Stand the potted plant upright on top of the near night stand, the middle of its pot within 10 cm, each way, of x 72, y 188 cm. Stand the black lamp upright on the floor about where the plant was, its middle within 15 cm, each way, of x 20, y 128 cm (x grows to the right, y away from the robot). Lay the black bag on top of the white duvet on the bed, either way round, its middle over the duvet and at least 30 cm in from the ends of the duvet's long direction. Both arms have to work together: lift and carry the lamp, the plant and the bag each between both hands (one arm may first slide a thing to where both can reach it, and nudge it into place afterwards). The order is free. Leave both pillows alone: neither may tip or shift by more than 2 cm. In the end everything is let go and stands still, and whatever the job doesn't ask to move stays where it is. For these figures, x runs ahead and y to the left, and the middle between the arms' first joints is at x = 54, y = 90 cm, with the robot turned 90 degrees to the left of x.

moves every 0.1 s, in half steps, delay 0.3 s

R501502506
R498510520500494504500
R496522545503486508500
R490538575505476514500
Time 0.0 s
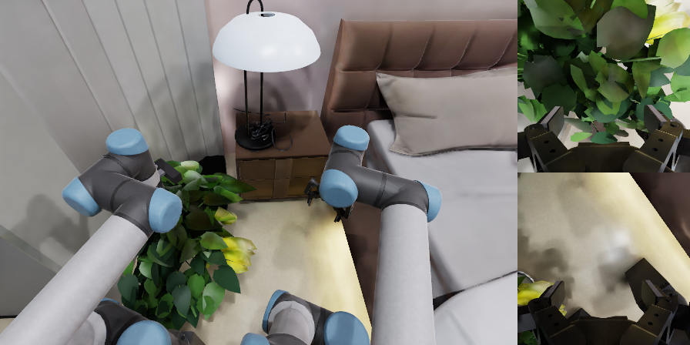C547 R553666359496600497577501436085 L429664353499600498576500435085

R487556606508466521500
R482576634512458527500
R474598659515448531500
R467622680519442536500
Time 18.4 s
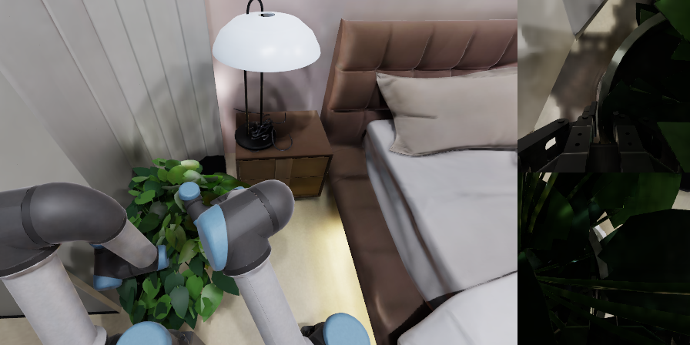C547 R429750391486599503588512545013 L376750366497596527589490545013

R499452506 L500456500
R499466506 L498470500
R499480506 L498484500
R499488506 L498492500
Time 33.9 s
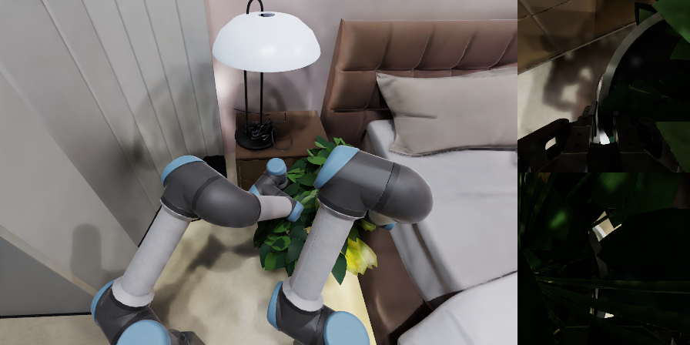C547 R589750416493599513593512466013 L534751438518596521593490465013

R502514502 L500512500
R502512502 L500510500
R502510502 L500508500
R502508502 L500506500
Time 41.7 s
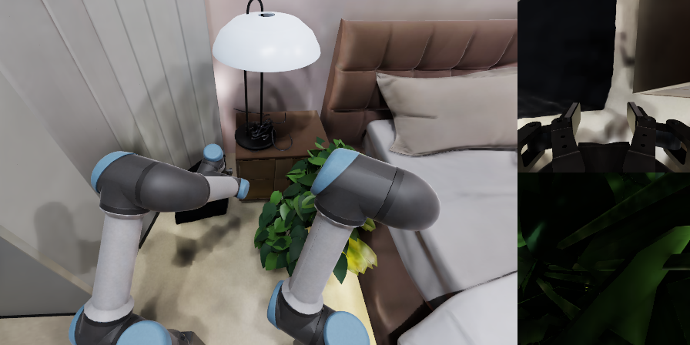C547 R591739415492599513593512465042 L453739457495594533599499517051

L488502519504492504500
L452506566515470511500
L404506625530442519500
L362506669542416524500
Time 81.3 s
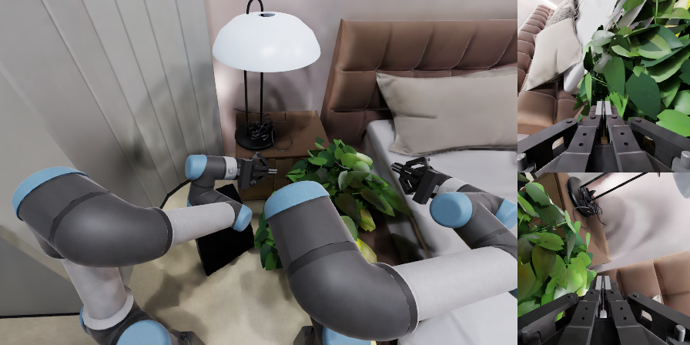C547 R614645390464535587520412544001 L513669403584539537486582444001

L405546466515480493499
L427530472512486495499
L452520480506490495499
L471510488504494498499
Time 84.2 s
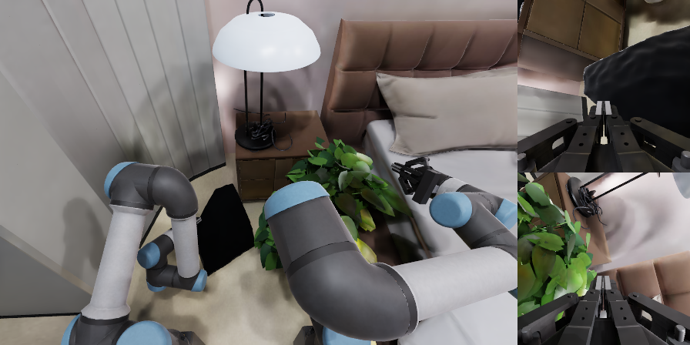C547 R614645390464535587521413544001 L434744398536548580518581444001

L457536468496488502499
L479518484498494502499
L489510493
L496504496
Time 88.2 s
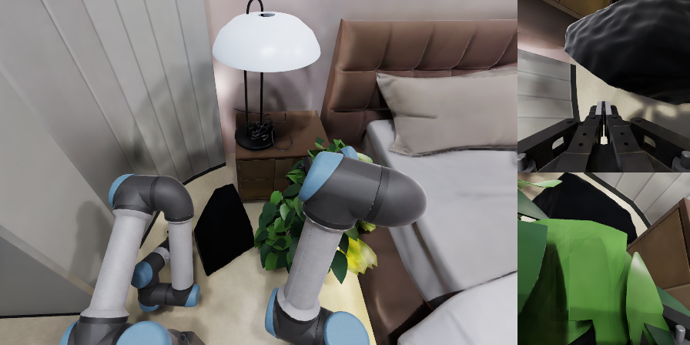C547 R535720434435575513477465591001 L418757388523552582523579443001

R306662559499492470499
R295666548501494470499
R334632534502496476499
R359610522502496482499
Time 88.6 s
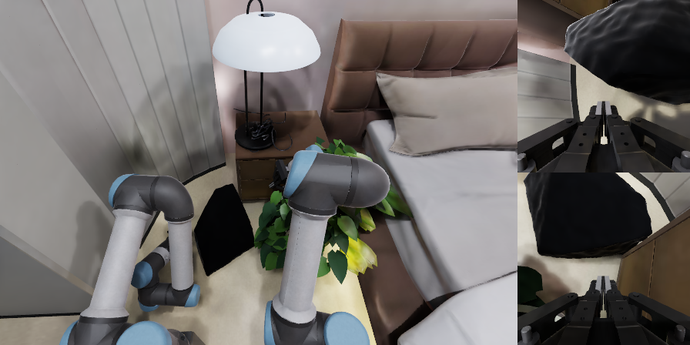C547 R517736443445583507468471590001 L418757388523552582523579443001

R411570512501498488499
R446542505501498494499
R472524502
R486512499
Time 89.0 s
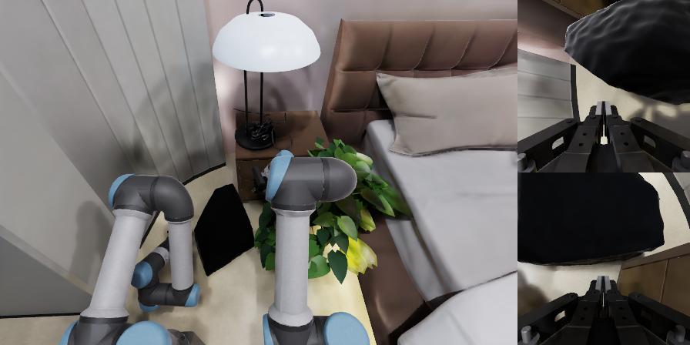C547 R496753448454588507464474589001 L418757388523552582523579443001

R494506499
R498502498
hold
hold
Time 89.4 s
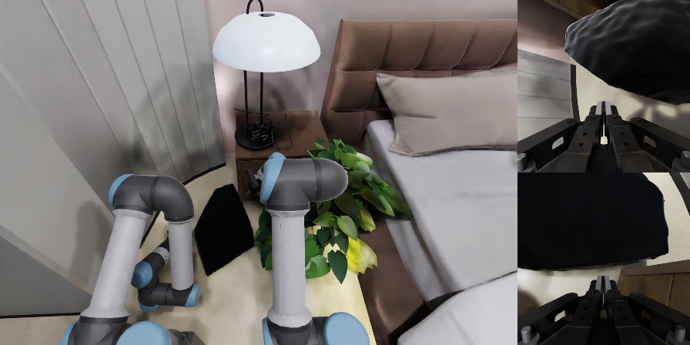C547 R491757448455589507462474589001 L418757388523552582523579443001

hold
R498512500 L502512502
R496524502 L504524502500498500499
R494534505 L506534503
R493542507 L506544503500496498499
R493544507500498500499 L506548503
R494546505 L506550501
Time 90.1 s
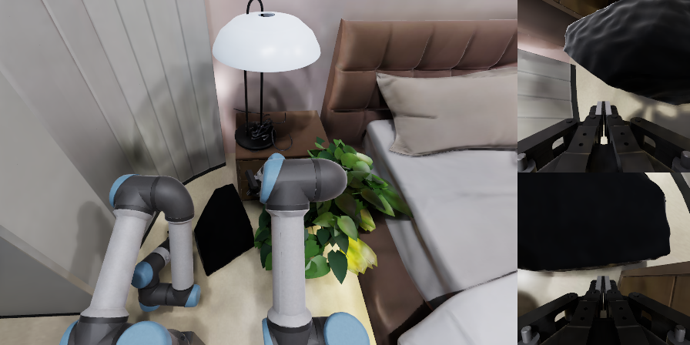C547 R491759448455589507462474589001 L419758389523552582523579443001

R494548505 L506552501
R496536504 L504542500
R496538502 L504542500
R496538502 L502542500
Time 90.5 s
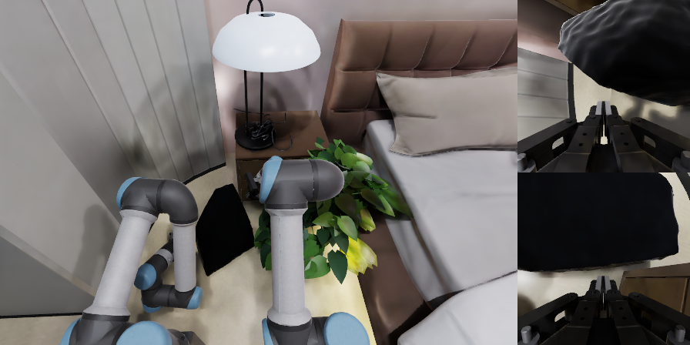C547 R490764449455589506462475589001 L419763389522552582524579444001

R496542502 L502546502
R496544502 L502550502
R496534502 L502540500
R496536500 L502542500
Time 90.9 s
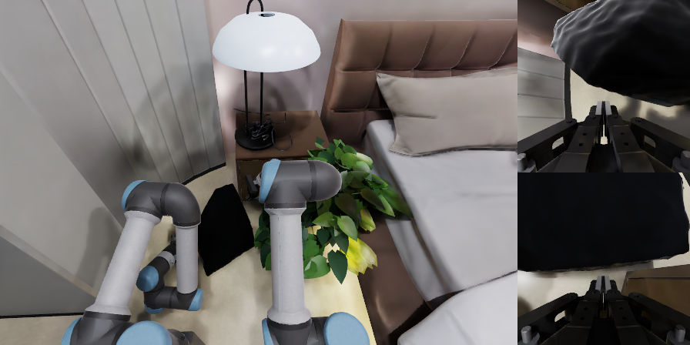C547 R489768449455589506462475589001 L420767389522552582524579444001

R496538500 L504542500
R496540500 L504544500
R496540500 L504544500
R498536500 L504540500
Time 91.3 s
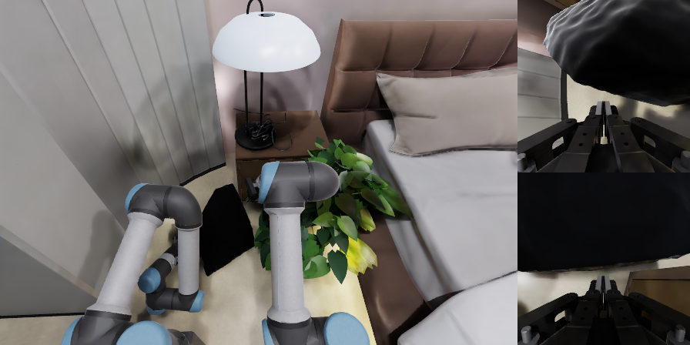C547 R489773449455589506462475589001 L420772389522552582524579444001

R494532499 L506538501
R492530499 L508534503
R490526497 L508532503
R490524497 L510530503
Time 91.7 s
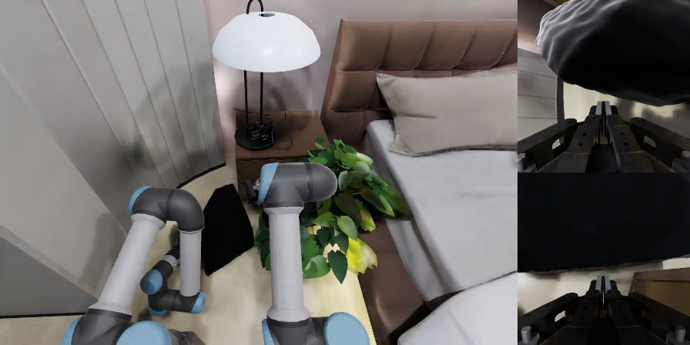C547 R489778449455589506462475589001 L421777390522552582524579444001

R490522497 L510528503
R492520497 L508524503
R492518499 L508522503
R492516499 L508520503
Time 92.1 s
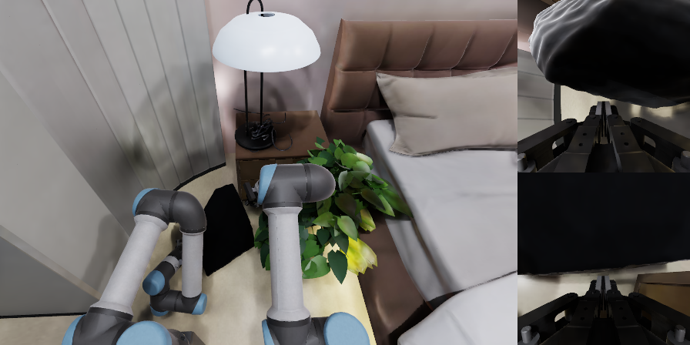C547 R487781448455589506462475589001 L422780390522552582524579444001

R494514499 L506518501
R492510499 L508514501
R492506499 L508512501
R490504497 L508508503
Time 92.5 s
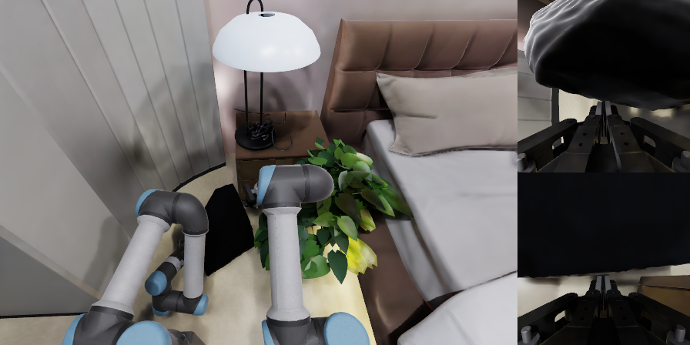C547 R487783448455589506462475589001 L423782391522552582524579444001

R490502497 L508506503
R490500497 L508506503
R490500497 L508506501
R492500497 L508506501
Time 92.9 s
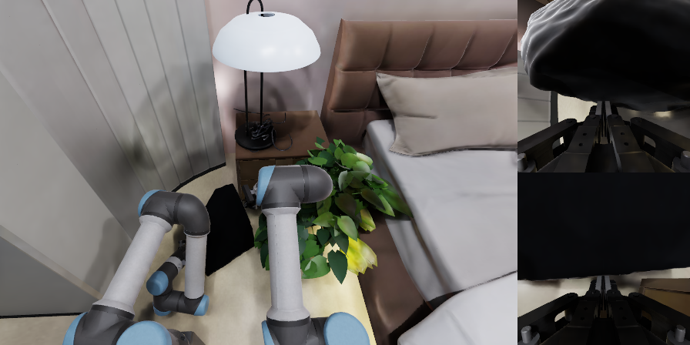C547 R486784448455589506462474589001 L424783391522552583525579444001

R490500495 L508506501
R489502493 L510506503
R487502493 L512506503
R485502491 L512506503
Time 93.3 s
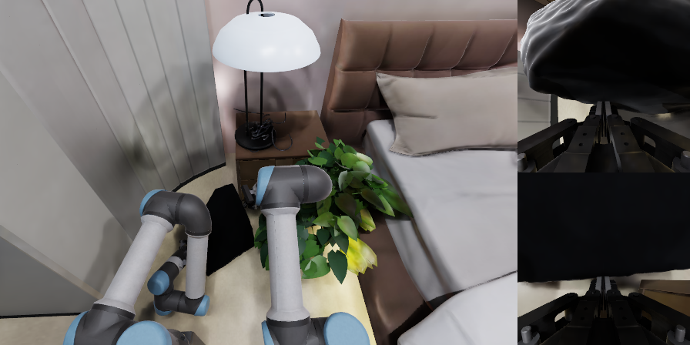C547 R485784448455589507462474589001 L424783391522552583525579444001

R483502489 L514506503
R481502488 L514506503
R479502486 L516506503
R477502484 L516506503
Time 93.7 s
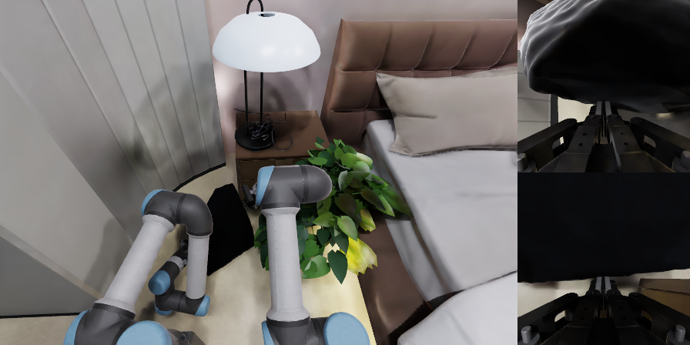C547 R485784448456589507462474589001 L424783392521552583525579444001

R477504484 L514504503
R477504484 L514504503
R476504482 L514504503
R476504482496496502499 L514504503
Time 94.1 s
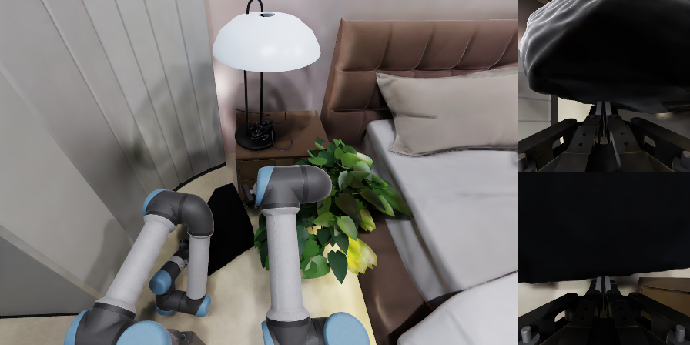C547 R485784449456590508462474589001 L425784392521552583525579444001

R476504482496496502499 L514504503
R476504482496496502499 L514504501
R476504482496496502499 L512504501
R476504482496496502499 L512504501
R478492482496496502499 L512492501
R480478482496496502499 L510478501
R480464482496496502499 L508462499
R482450483 L508450501
R483444485 L506444501
R485444487 L506442503
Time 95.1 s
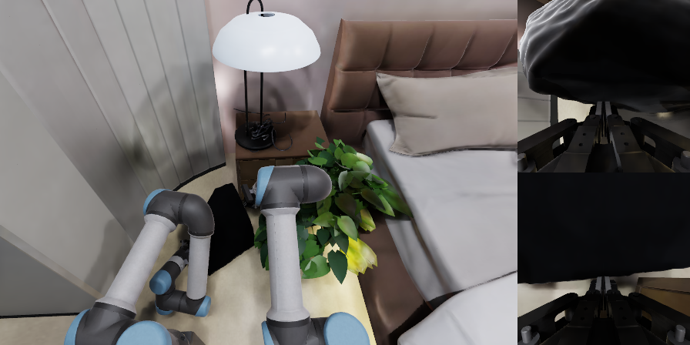C547 R485783449456590508462474589001 L425783392520553583525579444001

R485456487 L506456503
R485468489 L506468505
R485480489 L506480505
R485486489 L506486505
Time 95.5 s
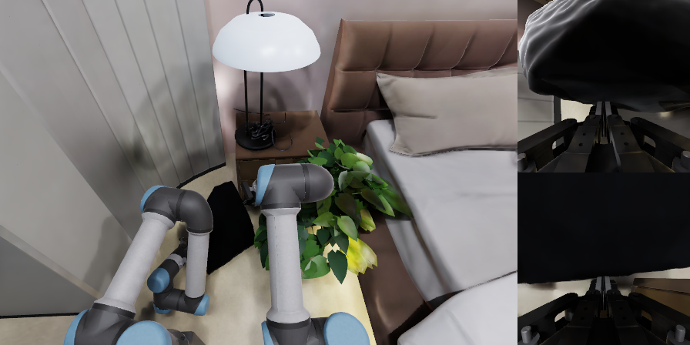C547 R485778448456590507462474589001 L425777391521553582525578443001

R485490489 L506490505
R485492489 L506492505
R485492489 L506494505
R485494489 L506494505
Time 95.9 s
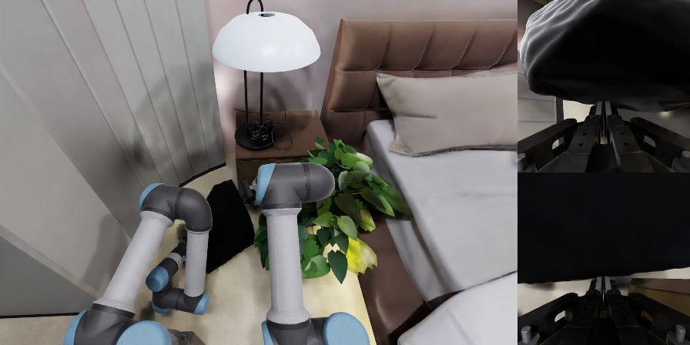C547 R485775448456590507462474589001 L425775391521553582525578443001

R482480481497498506499 L500478502
R480464474495498512499 L496464498502504500499
R479444462492500519499 L489442493502508500499
R478426454490500523499 L483424489502512498499
R477412446488502529499 L479410486504516498499
R477402440487502531499 L475400484504518498499
R481396437487504533499 L474392482504518498499
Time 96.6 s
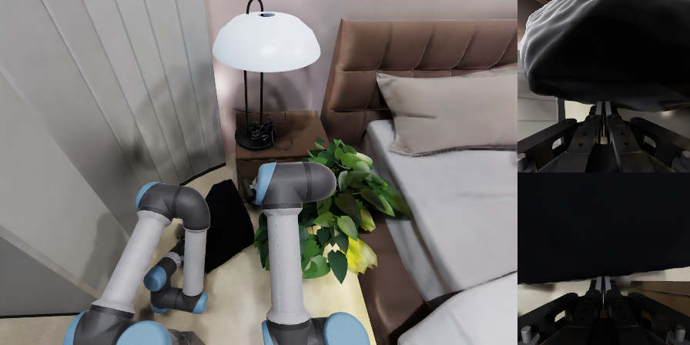C547 R485771446453588506463474589001 L423771390522553582524578442001

R482392437487504535499 L476388482504518498499
R495390438487504533499 L487386485504520498499
R505390441489506531499 L497386488504520498499
R518392448490506529499 L509388493504520498499
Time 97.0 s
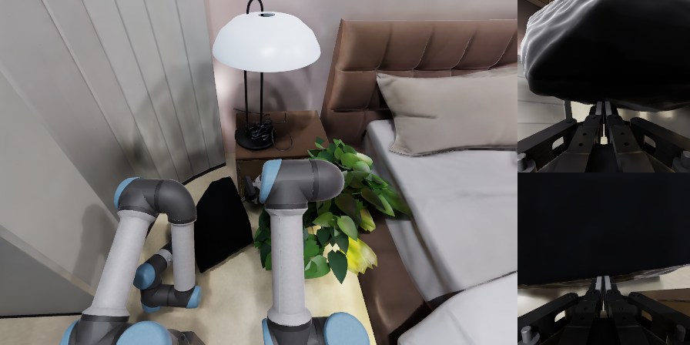C547 R484762441444583504467474591001 L420761388526553581521578441001

R530394451492506525499 L522390498502520498499
R541396458494508523499 L532394503502518498499
R549398462494508521499 L541398506502518498499
R555402465496508518499 L549402510502518498499
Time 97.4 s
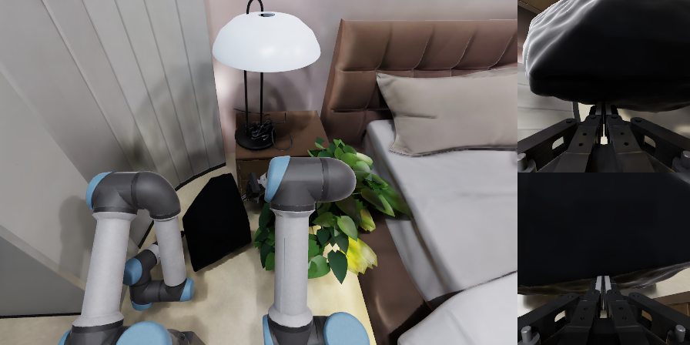C547 R486748435434575502474474593001 L418747386533552578517578440001

R562404469495510516499 L555404511502518498499
R566406472497510514499 L561408513502518498499
R568408474497510512499 L565408514502518498499
R572410476499510512499 L568412516502518498499
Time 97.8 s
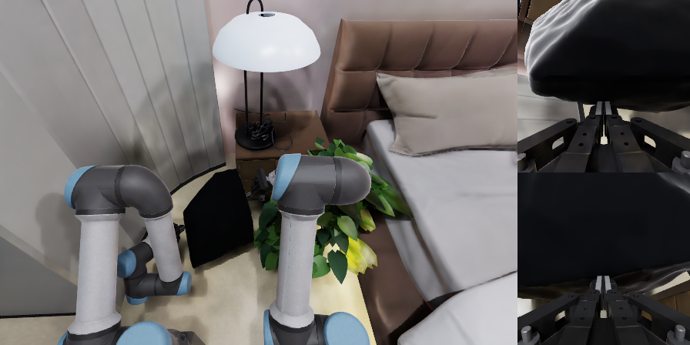C547 R492738431429570503478475594001 L422737387538552576514578439001

R574410477499510512499 L572412516502518500499
R576412477499510510499 L574414518502516500499
R576412479499510510499 L574416518502516500499
R576414479499510510499 L576416519502516498499
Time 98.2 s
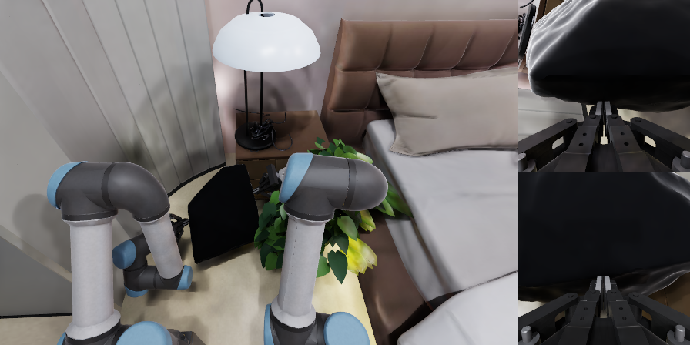C547 R501728429426567505484475595001 L428726388543552574511578439001

R578414479499510510499 L576418519502516498499
R579416481499510508499 L578418519502516498499
R581416481501510508499 L578418521502516498499
R581416483501512508499 L580418521502516498499
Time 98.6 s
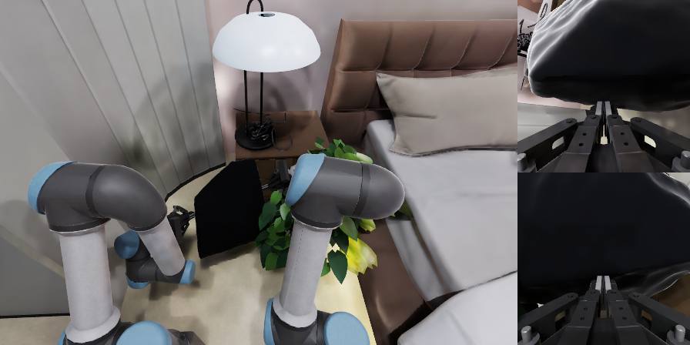C547 R511718427424564508489475596001 L436716390547552571507579438001

R581416483501512508499 L580418523502516498499
R581416483501512508499 L580416523502516498499
R581418483501512508499 L580416523502516500499
R583418483501510508499 L582416523500516500499
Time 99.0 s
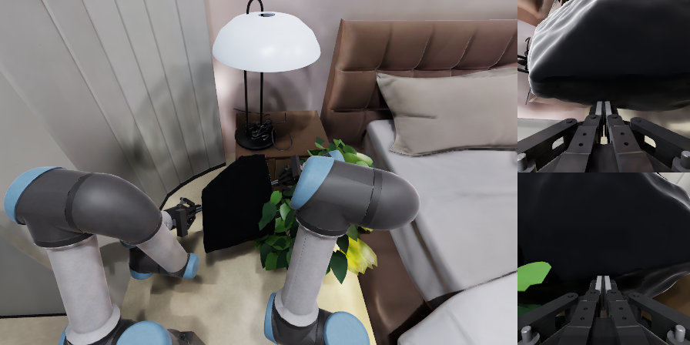C547 R521709425422562511494475597001 L445707393552551568504579438001

R583416485501510506499 L582416523500514500499
R583416485501510506499 L584416523500514498499
R583416485501510506499 L584418523502514498499
R583416487501512506499 L584418525502516498499
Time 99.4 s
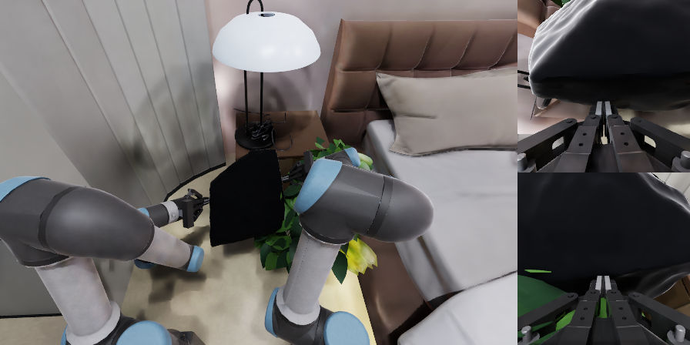C547 R531700423421560515500475597001 L454698395556551565500579438001

R585416487503512506499 L584418525502516498499
R587416486503512506499 L584418525502516498499
R589416488503512506499 L584418523502514498499
R589416488502512504499 L584420523500514500499
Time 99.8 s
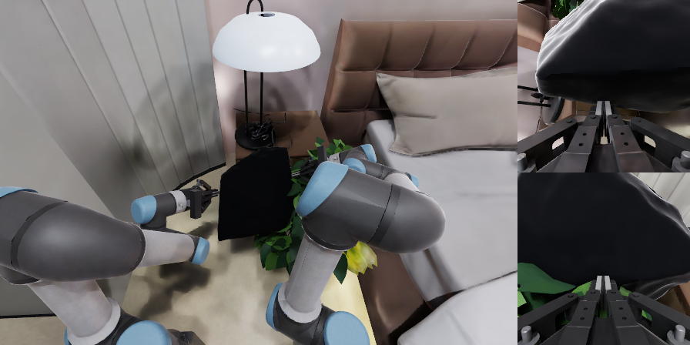C547 R543690421421558519505476597001 L465688398560551561496579438001

R591416488502512504499 L584420523500514500499
R591416486502512504499 L582422523500514500499
R591416486502512504499 L582422523500514500499
R591418484502512504499 L582422523500514500499
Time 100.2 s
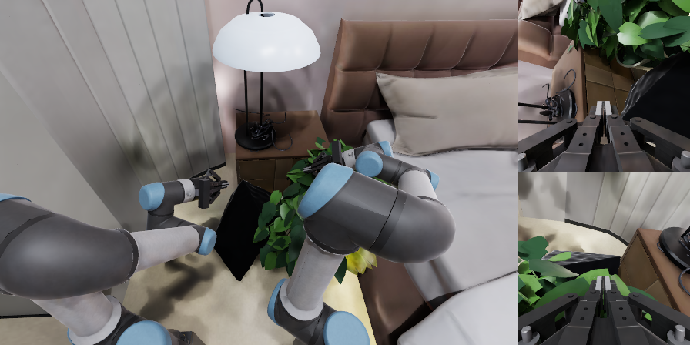C547 R552682420420556522510475596001 L473680401564551558493579439001

R591418484502512504499 L584422523500514498499
R593418484502512504499 L586422521500514498499
R593418484502512504499 L586422521500514498499
R593420482502512504499 L586422521500514500499
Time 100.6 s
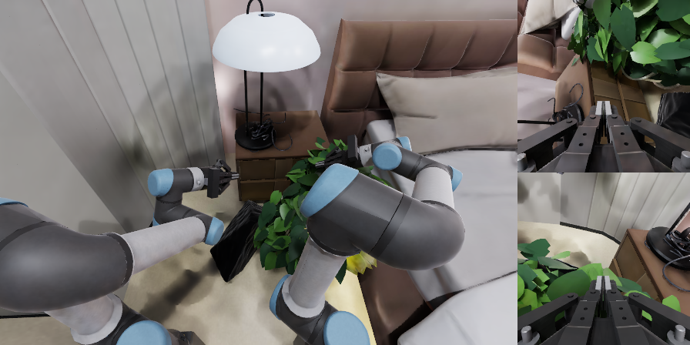C547 R564672419420554527515475596001 L484670404567551554489579439001

R593420480502512504499 L586422519500514500499
R592420478502514504499 L588424518500514500499
R592420478502514504499 L588424518502514500499
R592420476502514502499 L590424516502514498499
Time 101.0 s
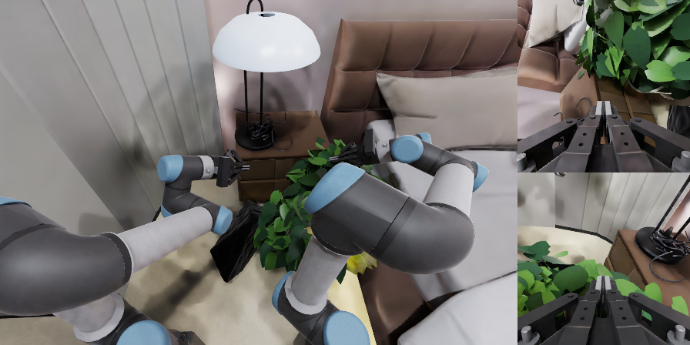C547 R574663417421552531521475595001 L494661406570551550486578440001

R592422476502514502499 L590426516500516498499
R592422474502514502499 L592430516500516500499
R592424472502514504499 L592432514500516500499
R592426470502514504499 L592434514500516500499
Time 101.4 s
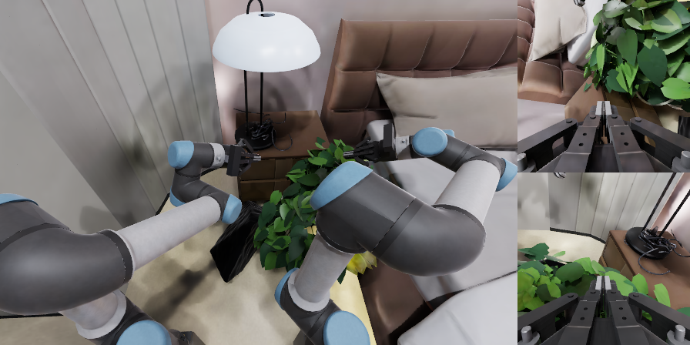C547 R584656415421551535526476594001 L504653408573550547484579441001

R592428468502514504499 L593434512500516500499
R586434468502512504499 L587440510500514500499
R582440469502512502499 L581446509500514500499
R574446469502510502499 L575452508500512500499
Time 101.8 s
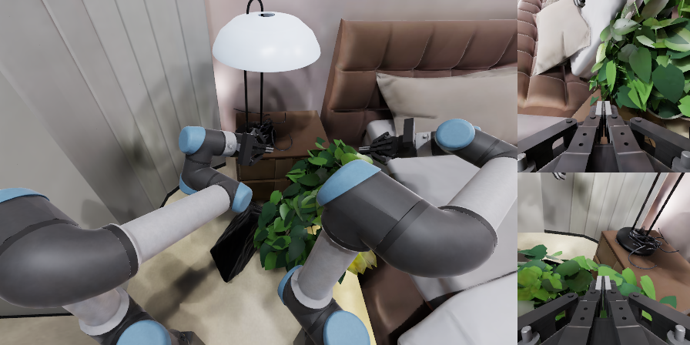C547 R595647412423550540531475592001 L514644410576550542480579442001

R570452472502510502499 L571458506500512500499
R552464477502508502499 L552470503500510500499
R535476485 L536482503498506500499
R521486490 L522490502
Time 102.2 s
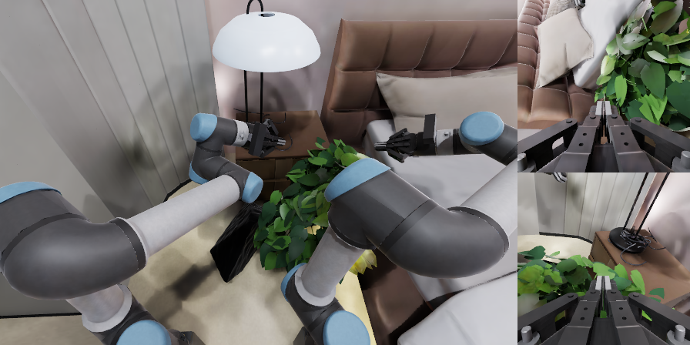C547 R604640408424548544536475590001 L524637411578550537477579443001

R512492495 L512496501
R508494497 L508500501
R506496497 L504502502
R504496498 L504502502
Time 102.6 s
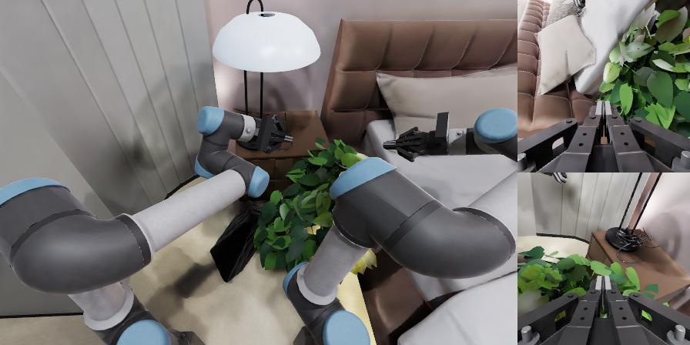C547 R609636406425548546538475589001 L529634411580549535476579444001

R502498500
hold
hold
hold
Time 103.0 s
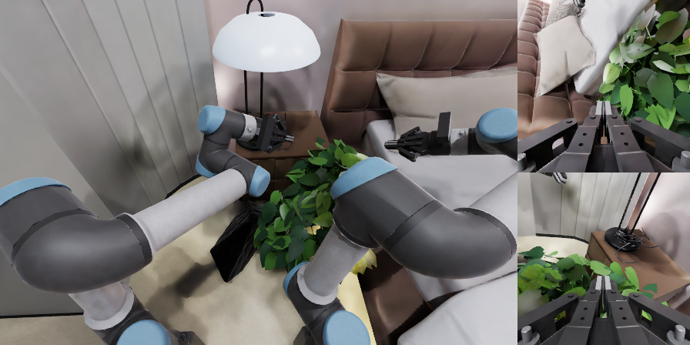C547 R610636406425548546539475589001 L529634411580550535475579443001

hold
L480516506498498500499
L434556522488490503499
L359616536474480506499
L273680544459468508499
L296660536462470505499
L237700519450460504499
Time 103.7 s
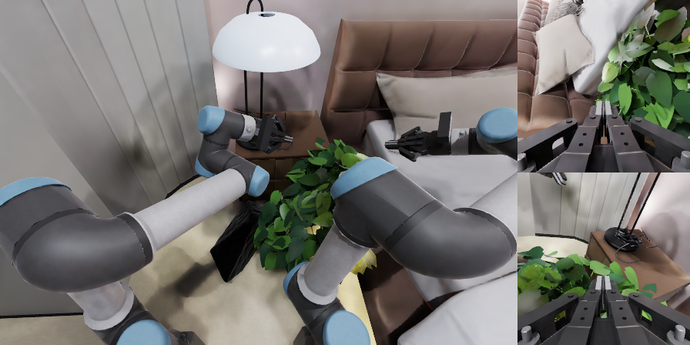C547 R610636406425547547539474589001 L526637412579551535476577441001

L298652506460470501499
L241688480448460499499
L301644477460468497499
L248678444447458493499
